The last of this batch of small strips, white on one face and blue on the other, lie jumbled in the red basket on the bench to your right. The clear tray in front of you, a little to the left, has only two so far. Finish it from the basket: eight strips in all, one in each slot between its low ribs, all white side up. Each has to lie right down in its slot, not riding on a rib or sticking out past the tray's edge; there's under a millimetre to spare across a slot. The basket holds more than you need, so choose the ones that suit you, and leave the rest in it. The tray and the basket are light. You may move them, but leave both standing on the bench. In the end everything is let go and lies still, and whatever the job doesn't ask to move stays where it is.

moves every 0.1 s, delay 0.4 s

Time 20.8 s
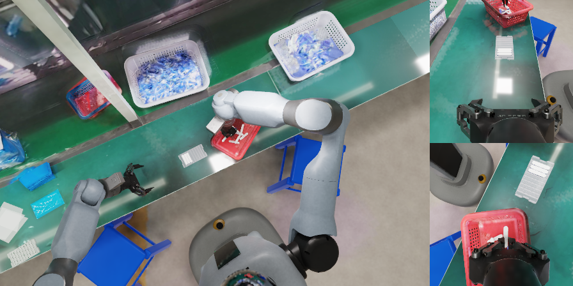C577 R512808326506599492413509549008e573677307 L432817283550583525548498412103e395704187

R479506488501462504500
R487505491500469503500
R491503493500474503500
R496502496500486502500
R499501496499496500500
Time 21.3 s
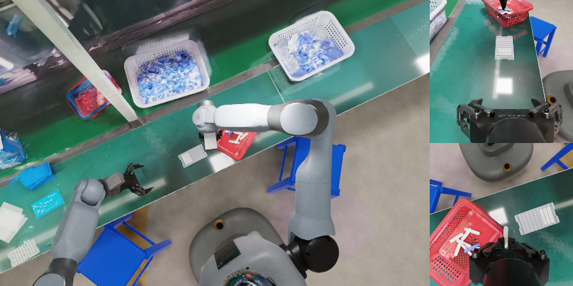C577 R498806321502600501402503481008e563672306 L432817283550583525548498412103e395704187

hold
hold
hold
hold
R495504497502500501500
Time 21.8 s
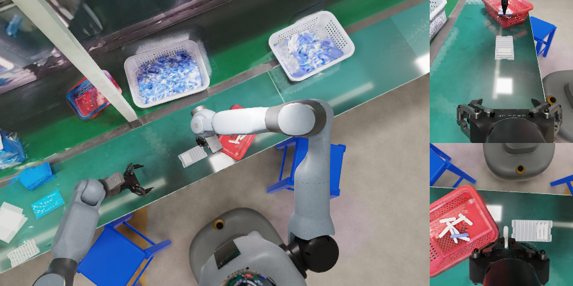C577 R494807319499600501412500453008e561673306 L432817283550583525548498412103e395704187

R489508494504500502500
R477517485505500503500
R468524480505500503500
R467526478505499503500
R469524481505499503500
R477520486504499502500
R483518490
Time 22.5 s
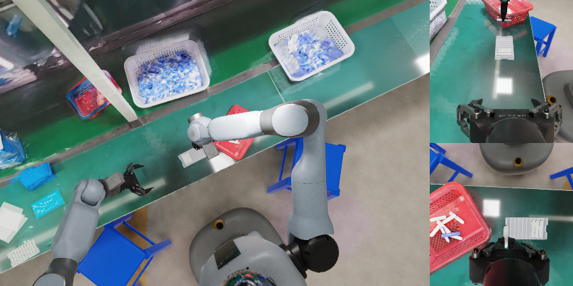C577 R486813315495600509411500454008e556676306 L432817283550583525548498412103e395704187

R491513497
R495509500e501515504
R498504502e505511504
R500502502
R501500504
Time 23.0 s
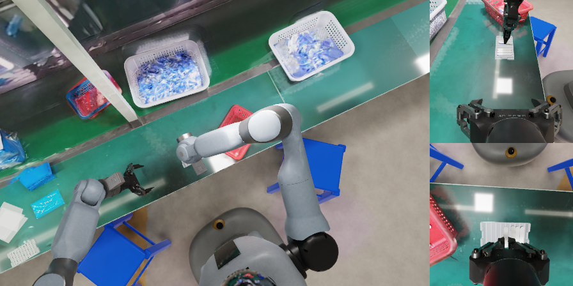C577 R476822309493599514412500453008e544682306 L432817283550583525548498412103e395704187

R501500503
R501500502
R502500503
R501500502
hold
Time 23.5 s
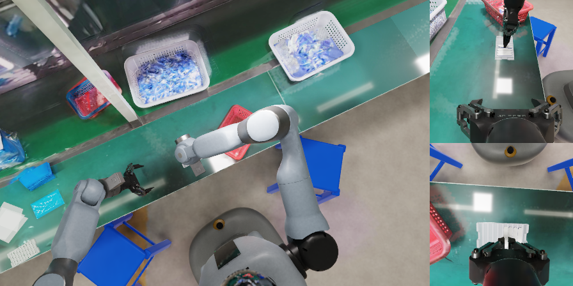C577 R474823309492599514412500452008e544686307 L432817283550583525548498412103e395704187

hold
hold
R501500501501500500510
R500500500501500500510
R501500499500500500508
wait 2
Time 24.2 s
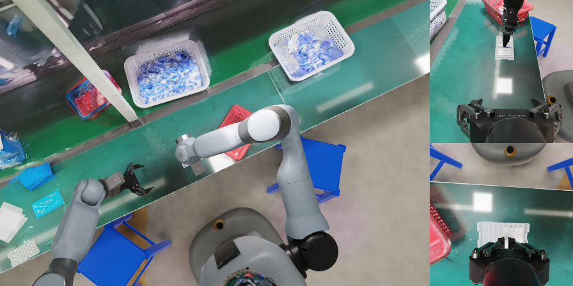C577 R475823309492599514412500453009e544686307 L432817283550583525548498412103e395704187

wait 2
R502493501499502500500
R504486501499504500500
R516476506498510499500
R526469509497515499500
R537464517496519499500
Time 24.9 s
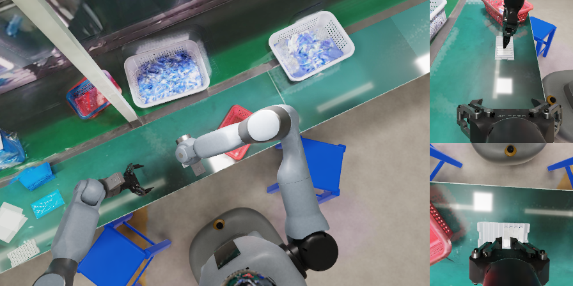C577 R475823309492599514412500453017e545685307 L432817283550583525548498412103e395704187

R543463518495521499500
R549477521494524499500
R553491521494525499500
R556509521494526500500
R553519520494526501500
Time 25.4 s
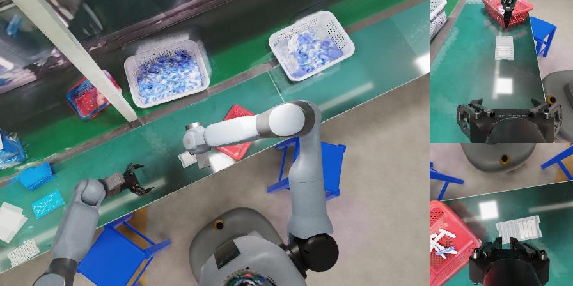C577 R488810313497600509403500477017e559678307 L432817283550583525548498412103e395704187

R548523517494525501500
R541522516494524501500
R532517513495521501500
R528515512496519501500
R518510508497512501500
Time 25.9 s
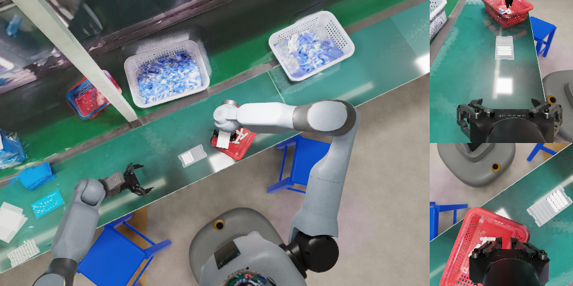C577 R514810323499600498402499522017e584679307 L432817283550583525548498412103e395704187

R514507506499507501500
R506503502500503501500
R503502500
hold
hold
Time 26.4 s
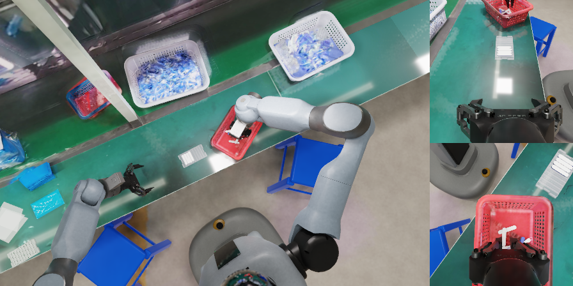C577 R528817328495600492414500550017e595685305 L432817283550583525548498412103e395704187

hold
R500507500
R499514499
R499516498
R498514498
R499510499
R498507500
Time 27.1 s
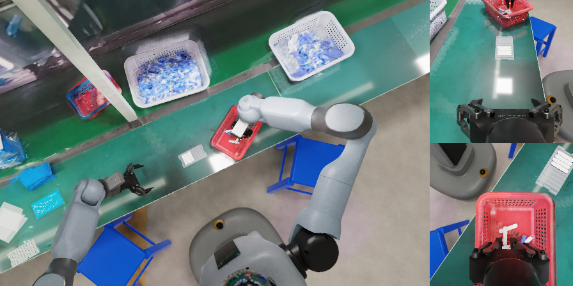C577 R529819328494599492415499552017e596687305 L432817283550583525548498412103e395704187

R498504501
R498501500
R498500500
R498500500
R498500500
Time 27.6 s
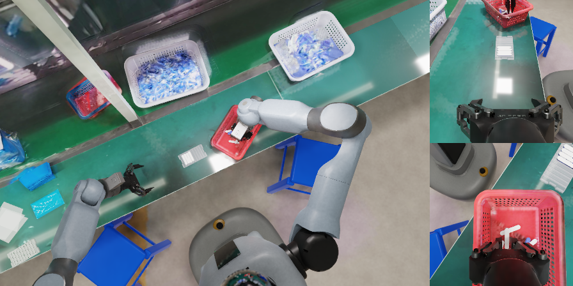C577 R529825328494599491415499553017e594689307 L432817283550583525548498412103e395704187

R498500500
hold
hold
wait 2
R499500500500500499489
R499500500500500499489
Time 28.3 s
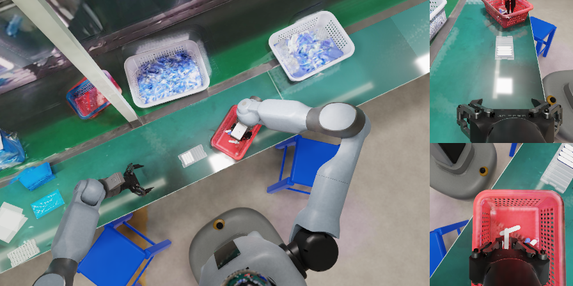C577 R529825328494599492415499552017e594689307 L432817283550583525548498412103e395704187

R500499500500500500494
hold
hold
hold
hold
hold
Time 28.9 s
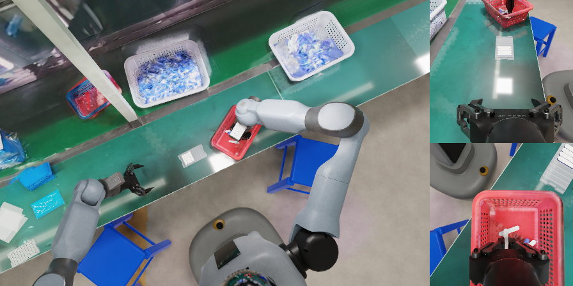C577 R528825328495600492415500552008e593689307 L432817283550583525548498412103e395704187

R501495501
R501490501
R494480500500492500500
R488473497501483499500
R473467494503475499500
R460464488504469499500
R448471485504466500500
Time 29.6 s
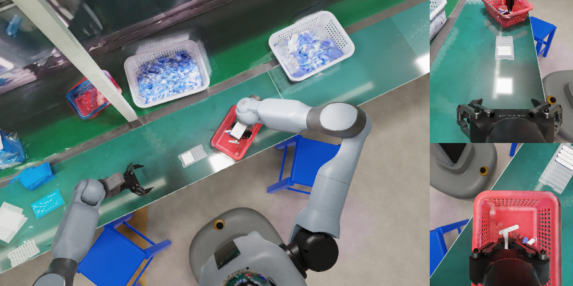C577 R528822328495600492414500550008e593687307 L432817283550583525548498412103e395704187

R443479483504464500500
R449492485504465500500
R455500488504467501500
R470504491503472500500
R479503493502477500500
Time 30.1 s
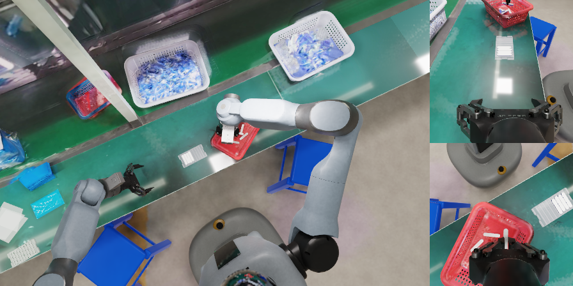C577 R512807324500600496400500503008e582679307 L432817283550583525548498412103e395704187

R490502496501488500500
R495501497500496500500
R498501498
R497501498
R497501498
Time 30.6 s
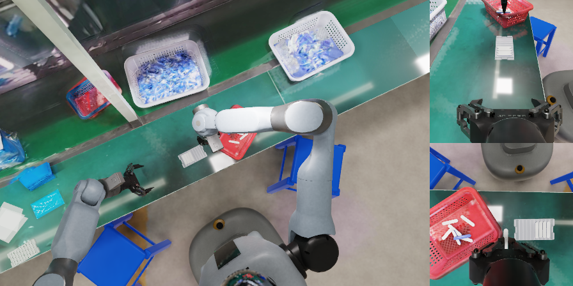C577 R495806320500600501410500455008e567677308 L432817283550583525548498412103e395704187

R498501498
R499500498
hold
hold
hold
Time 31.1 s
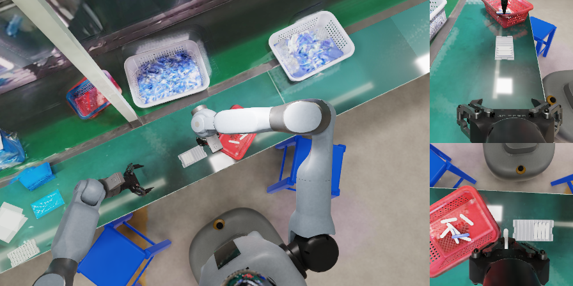C577 R495807319500600501411500454008e566678308 L432817283550583525548498412103e395704187

hold
R495504497503500502500
R490508494507500504500
R481518484509500505500
R474525478510499505500
R473526475509499505500
R475524478509499505500
R482521485506499503500
R487519488503499501500
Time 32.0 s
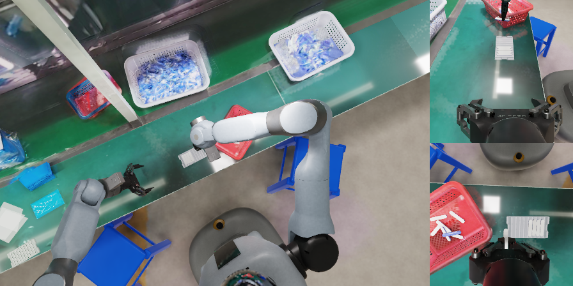C577 R487813316492599515411500454008e561680308 L432817283550583525548498412103e395704187

R493513498
R497509501
R499504504
R500502502
hold
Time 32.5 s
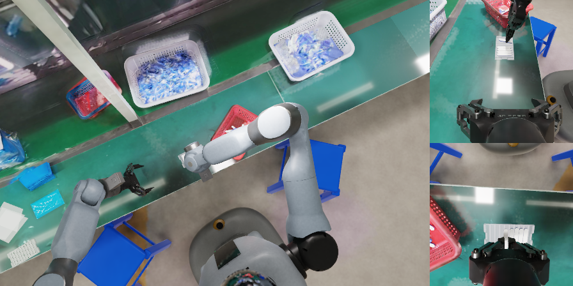C577 R478822309487596524412500453008e551686308 L432817283550583525548498412103e395704187

hold
hold
hold
R501501502
R501501502
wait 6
R501500500500501500510
R501500500500501500510
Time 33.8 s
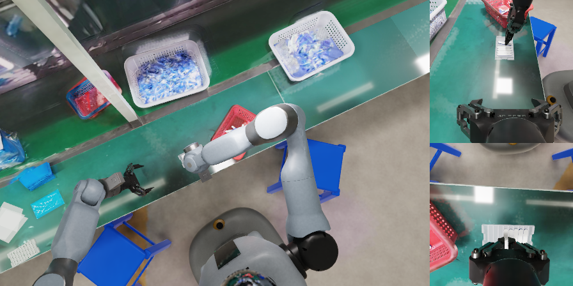C577 R478823309487596524412500453008e549688309 L432817283550583525548498412103e395704187

R501500500500501500507
hold
hold
hold
hold
R503493499499497500500
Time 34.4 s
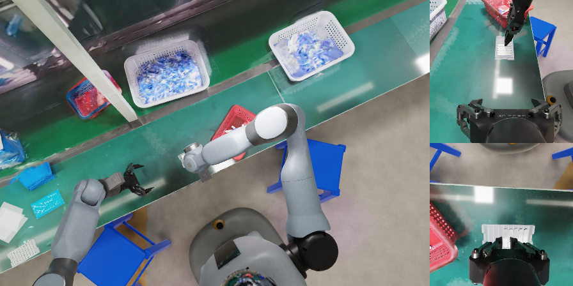C577 R478823309487596525411500453016e550687309 L432817283550583525548498412103e395704187

R506485499499495500500
R518471507498489499500
R530463512496483497500
R542460520496480497500
R549462522495478496500
R557482523495477495500
R558499525496476495500
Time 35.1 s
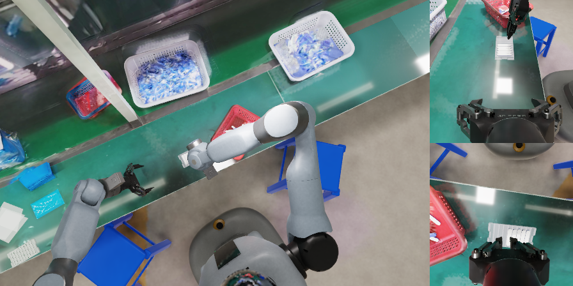C577 R483816310486597520418500442016e557682308 L432817283550583525548498412103e395704187

R555518520496477494500e523500496
R545526518497478494500e501499499
R536525514498479493500
R528522511498481494500
R518515507499487496500e476492500
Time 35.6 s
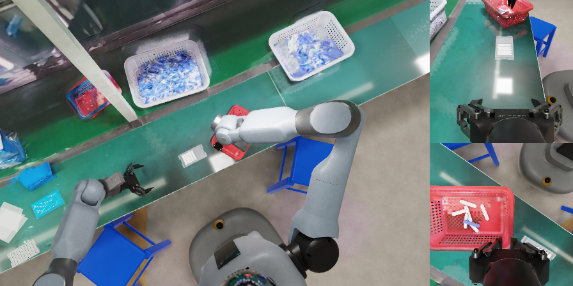C577 R508807320489599506451500413016e582673305 L432817283550583525548498412103e395704187

R512510505500493497500e471486498
R505502505501496498500
R502500504
R499499502
R499499501
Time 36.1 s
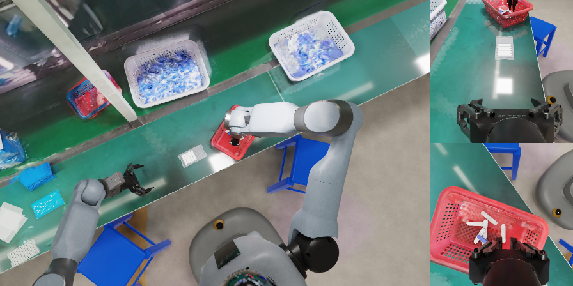C577 R523818325496600500481499402016e579673305 L432817283550583525548498412103e395704187

R499499501
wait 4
R499506500
R498513500
R499516499e475501502
R499514499e471497500
R502510501
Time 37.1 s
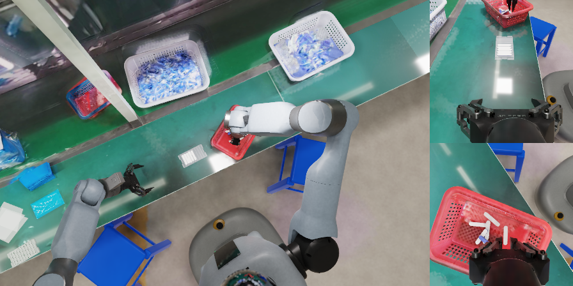C577 R524819326497600500483500401016e575671305 L432817283550583525548498412103e395704187

R502508500
R501505499
R501502499e492499499
Re492498499
hold
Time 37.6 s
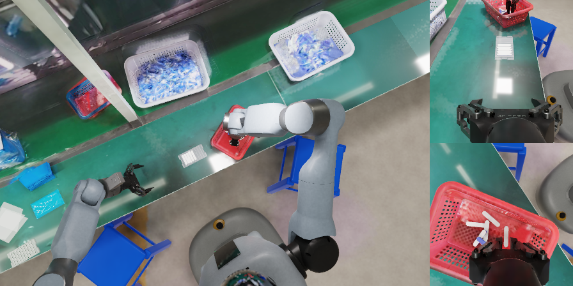C577 R523825326497600501483500401016e567672306 L432817283550583525548498412103e395704187

hold
hold
hold
R500500499499501499490
R500500500500501499490
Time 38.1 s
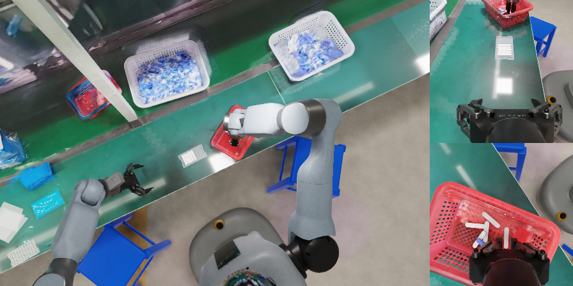C577 R523826326497600501483500401016e565672306 L432817283550583525548498412103e395704187

R500500501500500500494
hold
hold
hold
hold
hold
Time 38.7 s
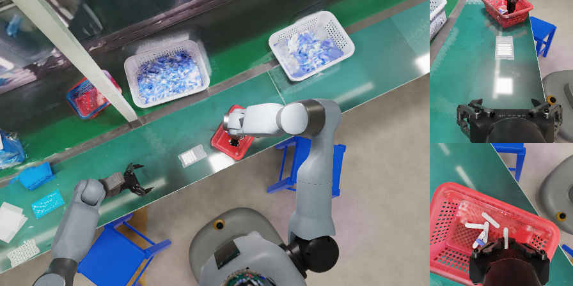C577 R523826326498600500483500402008e565671305 L432817283550583525548498412103e395704187

R500495501
R500490500
R496479500500507500500
R493472498500515500500e493475488
R481462497501521500500e486468483
R474456496501524499500
R460467492501527500500
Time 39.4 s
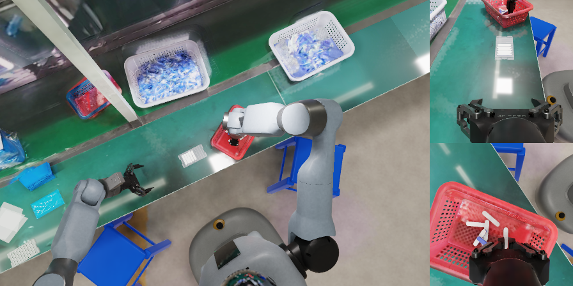C577 R523823326498600500480499402008e564669304 L432817283550583525548498412103e395704187

R450480490501529500500e457485484
R452494489500527499500e453495488
R458501495501526499500
R472505496501523499500
R481503497501519500500e496510505
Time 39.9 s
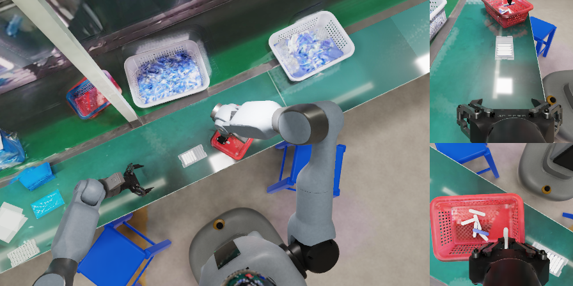C577 R510807322498600500438499421008e558658298 L432817283550583525548498412103e395704187

R492501500501510500500e507509508
R497501499
hold
hold
hold
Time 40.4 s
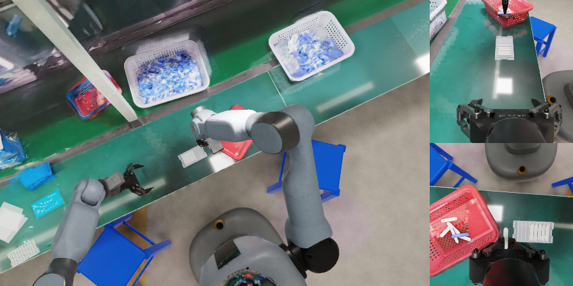C577 R494807318499600501411500453008e544659295 L432817283550583525548498412103e395704187

R496504498502500501500
R492508496505500503500
R484518487506499503500e499514508
R477525481507499503500e493523511
R475527478506499504500
R479525482506499503500
R483521485504499502500e492524509
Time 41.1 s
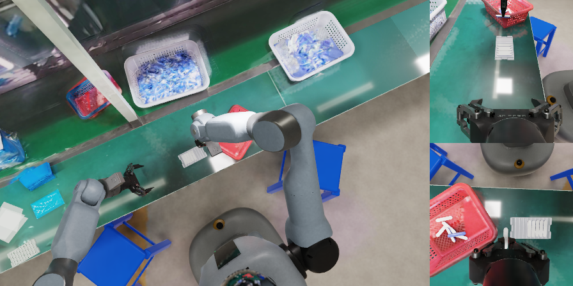C577 R490810319496600509411501454008e543662297 L432817283550583525548498412103e395704187

R488518489503499501500e501526512
R494513495
R497509498
R499504502e506508505
Re506506504
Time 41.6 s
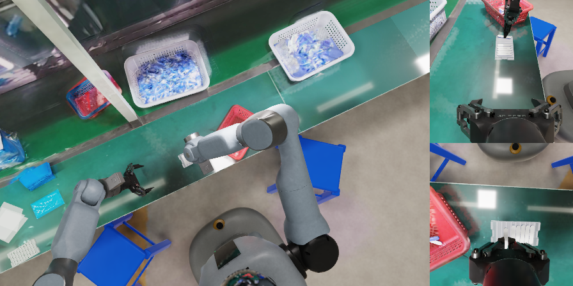C577 R481821312491598519412501453008e539672301 L432817283550583525548498412103e395704187

hold
hold
hold
hold
R500499500500500500510
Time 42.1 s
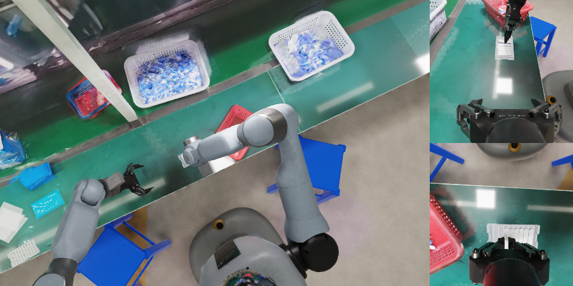C577 R480824311491598519412500453008e540677303 L432817283550583525548498412103e395704187

R500499500500500500510
R500500500500500500507
hold
hold
hold
hold
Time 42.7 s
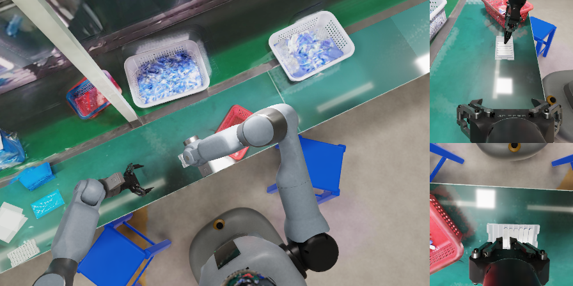C577 R480824311491598519412500453015e541677303 L432817283550583525548498412103e395704187

R502493500499499500500
R503486500498498501500
R512473506496496501500
R521464510494494501500e546479502
R535464521493493501500e559481502
R544470523492492501500
R552485528492492501500
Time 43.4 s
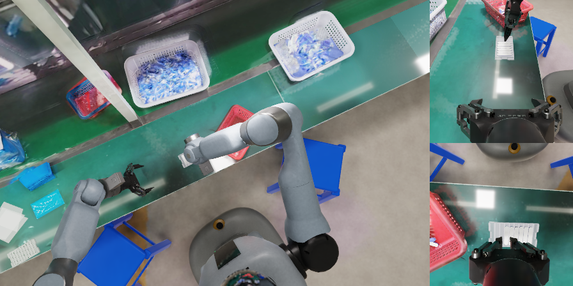C577 R481820311490598516413499451016e545674303 L432817283550583525548498412103e395704187

R554498529491492501500
R556510529490492500500
R554515529490492500500
R549518526491493499500e495505503
R543517524491494499500e468493502
